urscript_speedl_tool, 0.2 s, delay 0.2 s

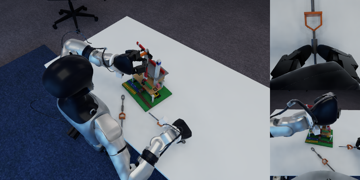R 168 747 301, -20 95 23, 72 -1 70, 10, tips -12 75 127, -11 93 124, -49 43 59. L 35 515 530, 80 17 57, 59 -7 -80, 18, tips 6 69 125, 7 94 131, 46 40 57. Camera 794, 0 81 58, 100 0 0

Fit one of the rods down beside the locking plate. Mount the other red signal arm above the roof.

speedl(in_tool([0.000, 0.000, 0.000, 0.00, 0.00, 0.00]), a=5) # right
rq_move(255) # right
set_thumb([0.000, 0.000, 0.000]) # right
set_index([0.000, 0.000, 0.000]) # right
set_middle([0.000, 0.000, 0.000]) # right
speedl(in_tool([0.001, 0.026, 0.010, -0.06, 0.19, 0.29]), a=5) # left
rq_move(255) # left
set_thumb([0.000, 0.000, 0.000]) # left
set_index([0.000, 0.000, 0.000]) # left
set_middle([0.000, 0.000, 0.000]) # left
